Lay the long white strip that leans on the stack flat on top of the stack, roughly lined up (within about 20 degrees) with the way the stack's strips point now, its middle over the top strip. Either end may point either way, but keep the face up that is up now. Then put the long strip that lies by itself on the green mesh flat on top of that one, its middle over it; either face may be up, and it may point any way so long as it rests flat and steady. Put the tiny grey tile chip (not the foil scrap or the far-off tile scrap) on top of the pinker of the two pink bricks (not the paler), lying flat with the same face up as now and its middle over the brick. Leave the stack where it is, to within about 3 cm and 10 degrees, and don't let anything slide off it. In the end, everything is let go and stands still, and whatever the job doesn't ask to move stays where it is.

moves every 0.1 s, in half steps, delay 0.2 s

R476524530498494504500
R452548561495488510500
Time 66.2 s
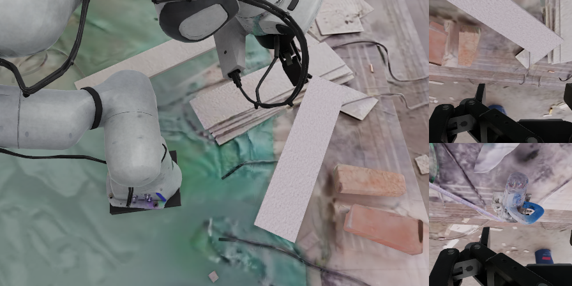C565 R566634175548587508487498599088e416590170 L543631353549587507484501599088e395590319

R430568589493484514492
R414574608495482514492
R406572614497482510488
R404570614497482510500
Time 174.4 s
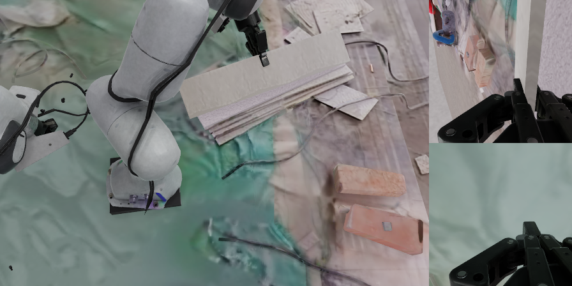C565 R375710349485597520419500441001e409628220 L539696407538548421483588545012e496587371

L531504520492496501490
L527506518492496501490
L523502518492496501490
L521498517492496501490
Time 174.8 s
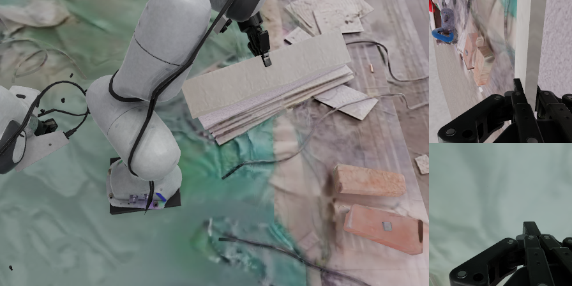C565 R375710349485597520419500441001e409628220 L541698408538548421482588545012e497588371

L519496517492494501490
L519492517492494501490
L519492515492494501490
L515492515492496499490
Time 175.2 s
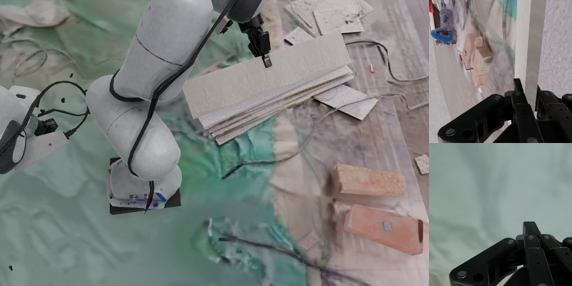C565 R375710349485597520419500441001e409628220 L541699408538548421482588545012e498589372

L509496511494498500490
L504500506
hold
hold
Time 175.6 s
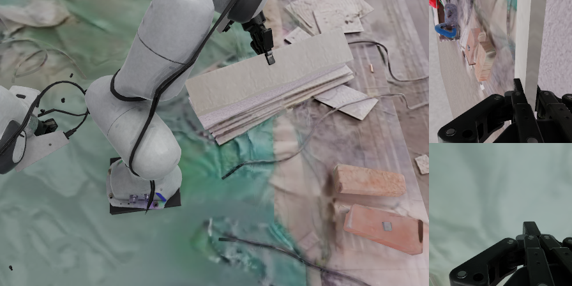C565 R375710349485597520419500441001e409628220 L544697410540546420481589542012e498591373

L500498496
L502496496
L502496496
L500496498
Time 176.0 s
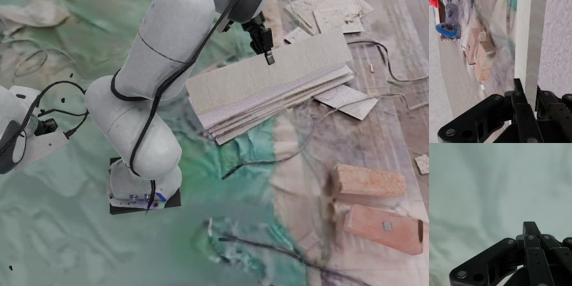C565 R375710349485597520419500441001e409628220 L544698410540545420481589541012e498592374

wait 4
L500502498
L500506500502498498490
L502516502502496498490
L502526502502494498490
L500532502502492498490
L498536502502492498490
L496538502502494496490
L496536502
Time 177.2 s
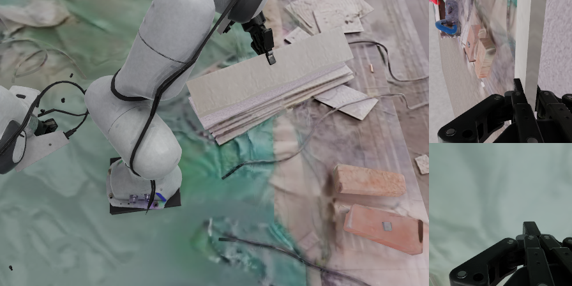C565 R375710349485597520419500441001e409628220 L545699410542545421481589541012e498592374

L496536502
L494536502
L494536502
L494532502504500496490
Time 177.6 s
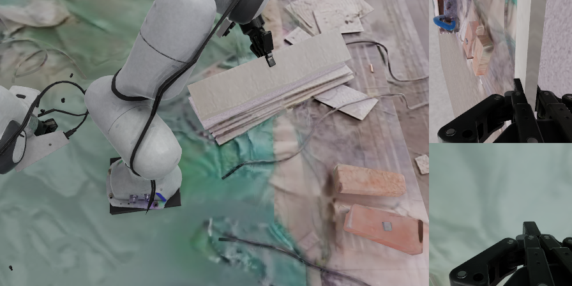C565 R375710349485597520419500441001e409628220 L545701410543545422479589539012e499593375

L494526502504500496490
L494522502504502496490
L496520502504502494490
L496520502504502494490
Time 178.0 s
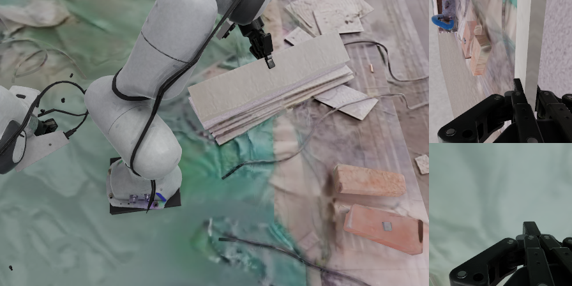C565 R375710349485597520419500441001e409628220 L545703410544545422479589539012e499594376

L494520502504502494490
L494518502
L496514502
L498506500
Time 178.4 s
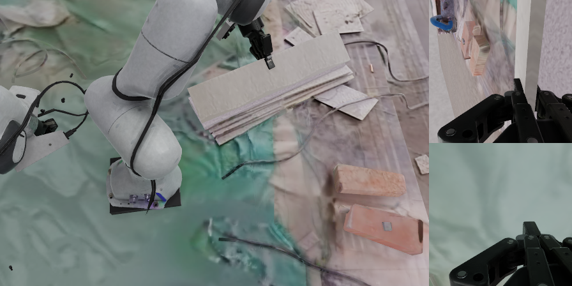C565 R375710349485597520419500441001e409628220 L544704411544545422480589541012e499594376

hold
hold
L500496498
L500496498
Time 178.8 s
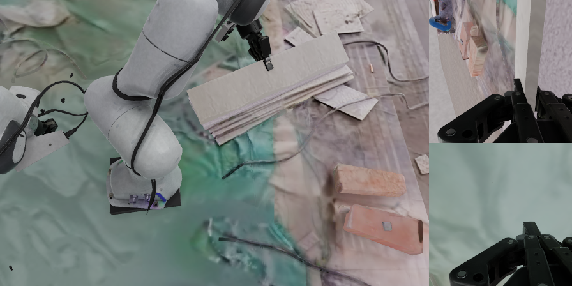C565 R375710349485597520419500441001e409628220 L544706411544545422481589541012e499595377

L500496500
L500496500
L500496500
L500496500
L500496500
L500496500
L500498500504500504540
L500500500508502507540
L500502500509502509540
L498508496513504513537
L494522494515504517525
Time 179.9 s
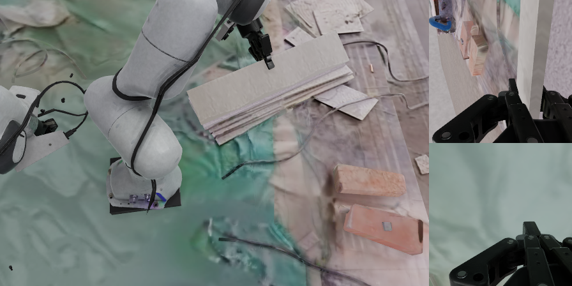C565 R375710349485597520419500441001e409628220 L544705411544545423482589542030e499594376

L493534491517506519512
L486544495517506521500
L484550497517506521500
L479548511513506519500
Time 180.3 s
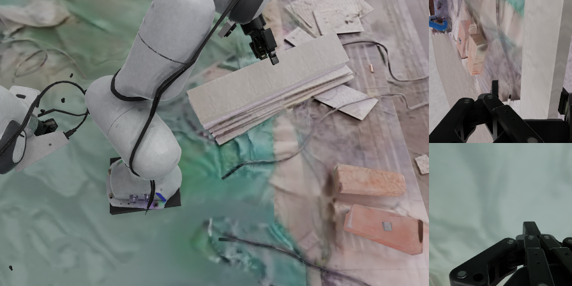C565 R375710349485597520419500441001e409628220 L546703411543549425481587546061e499592374

L473544520511506517500
L468540532509506515500
L461540543507506515500
L456540551507506515500
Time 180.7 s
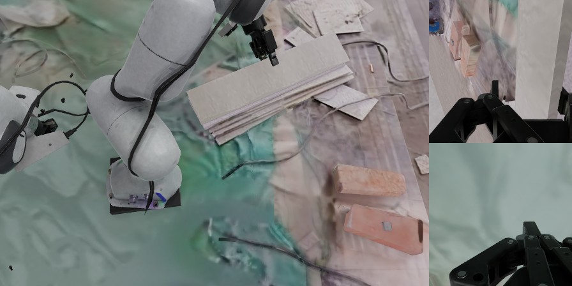C565 R375710349485597520419500441001e409628220 L546704412542553426479585549061e499591373

L456542557505506514500
L456534557503508514500
L456524553503508514500
L459498547501508514500
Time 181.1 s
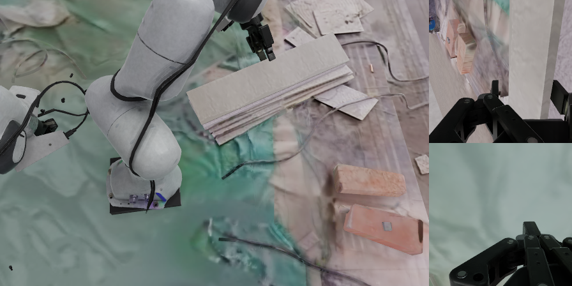C565 R375710349485597520419500441001e409628220 L543703417543555428478583551061e498591374

L459484547503508516500
L461470545503508518500
L463460544505506518500
L468484534505506518500
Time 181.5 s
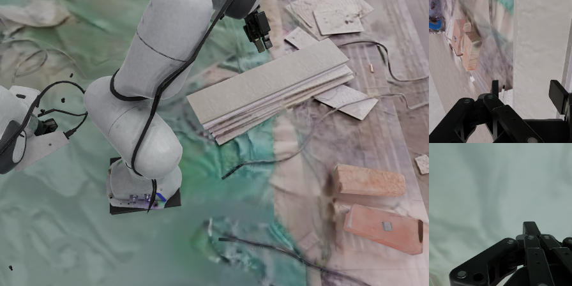C565 R375710349485597520419500441001e409628220 L540695423543553427480584550061e495591376

L472514522505506516500
L477540512505506516500
L479558509503506518500
L479562509503506518500
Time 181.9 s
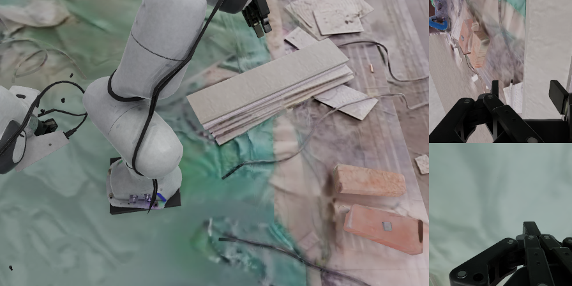C565 R375710349485597520419500441001e409628220 L538684426542554427480584551061e493588375

L479562509503504518500
L487558511503504514500
L493548510503504510500
L499532508503504508500
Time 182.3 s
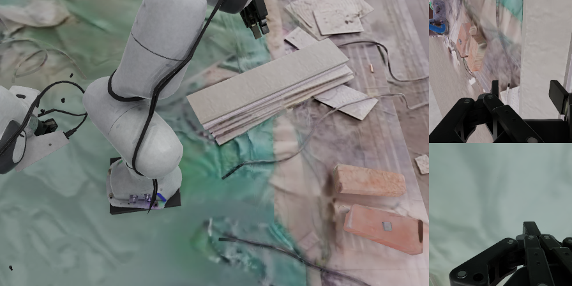C565 R375710349485597520419500441001e409628220 L536687426540555427478583551061e493589375

L502516506
L502502504
L500492502
L498490500
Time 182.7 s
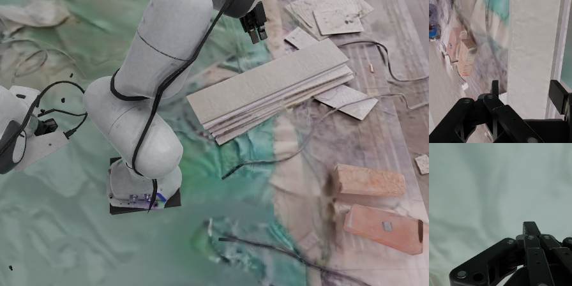C565 R375710349485597520419500441001e409628220 L536693427536558427475582552061e495592377

L496492498
L496492498
L496494496
L498494496
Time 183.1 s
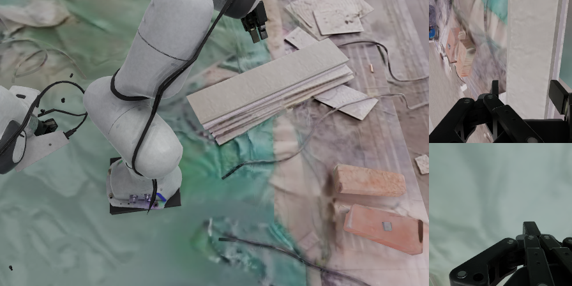C565 R375710349485597520419500441001e409628220 L536693428535558427475581553061e496592377

L500494494
L500494494
L500494494
L501496492
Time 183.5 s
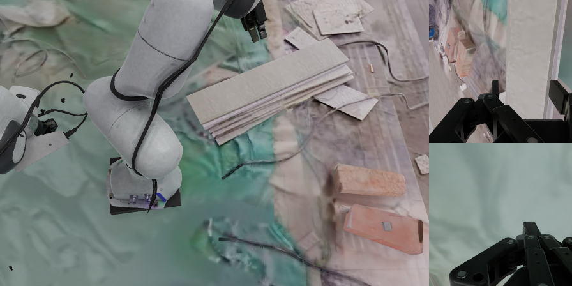C565 R375710349485597520419500441001e409628220 L536692428535559427475581553061e495592377

L501498492
L500500494
hold
hold
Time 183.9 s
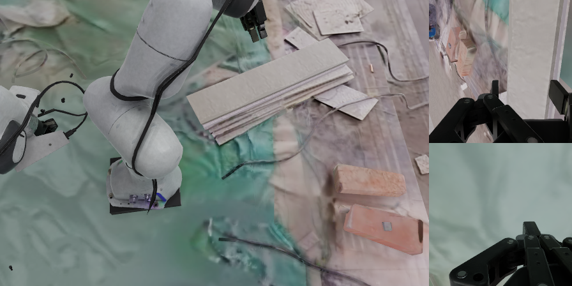C565 R375710349485597520419500441001e409628220 L536692428536558427475581553061e495592376

hold
hold
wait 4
R500500500500500500540
R500500500500500500540
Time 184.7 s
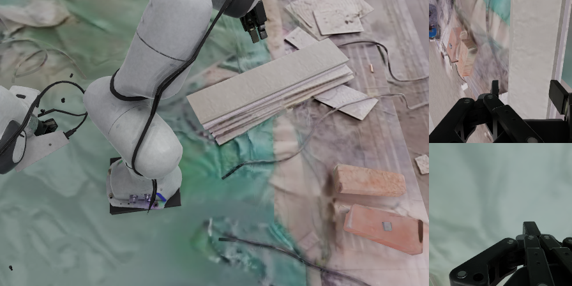C565 R375710349485597520419500441001e409628220 L536692427536558427475581552061e495591376

R500500500500500500540
R500500500500500500540
R500500500500500500540
R500500500500500500540
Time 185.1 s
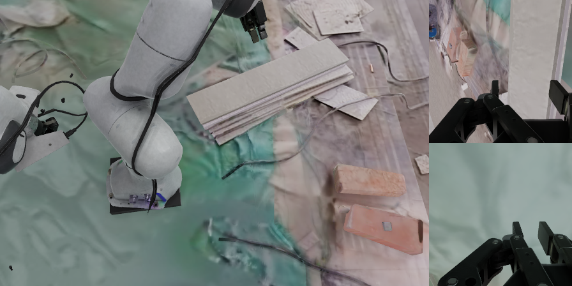C565 R375710349485597520419500441031e409628220 L536692427536558427475581552060e495591376

R500500500500500500540
R500500500500500500528
R500500500500500500516
hold
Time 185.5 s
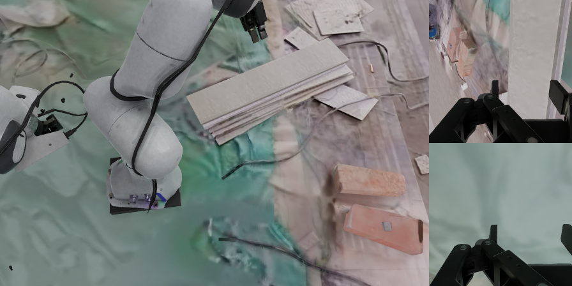C565 R375710349485597520419500441079e409628220 L536692427536558427475581552060e495591376

hold
hold
hold
hold
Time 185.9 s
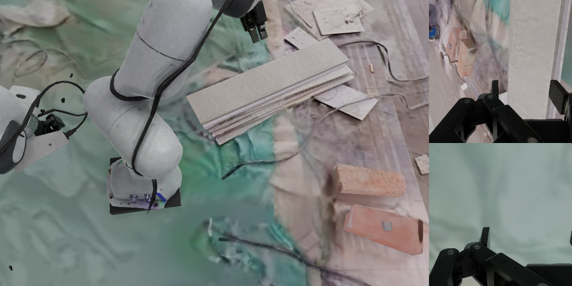C565 R375710349485597520419500441089e409628220 L536692427536558427475581553060e495591376

hold
hold
hold
hold
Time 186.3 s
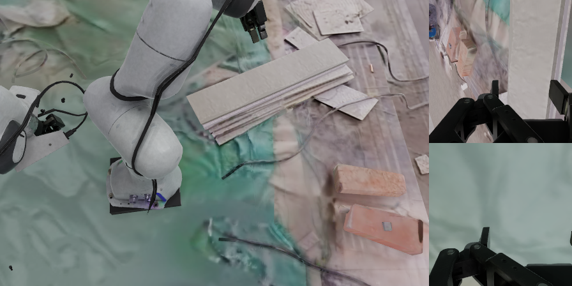C565 R375710349485597520419500441089e409628220 L536692427536558427475581553060e495591376

hold
hold
hold
hold
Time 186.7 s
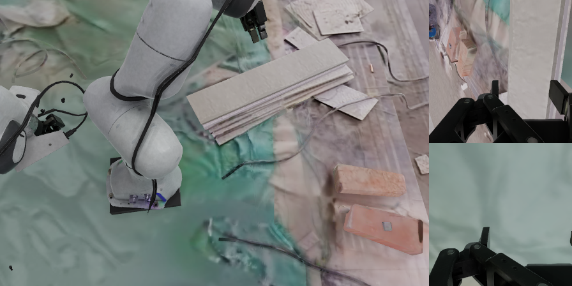C565 R375710349485597520419500441089e409628220 L536692427536558427475581553060e495591376

hold
hold
hold
hold
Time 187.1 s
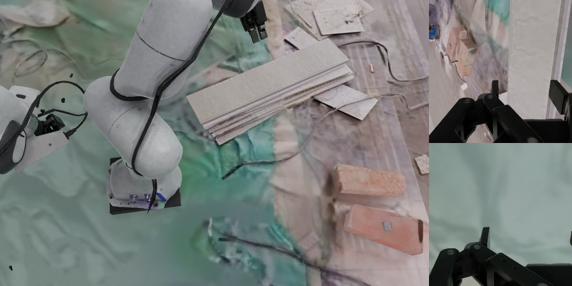C565 R375710349485597520419500441089e409628220 L536692427536558427475581553060e495591376

done
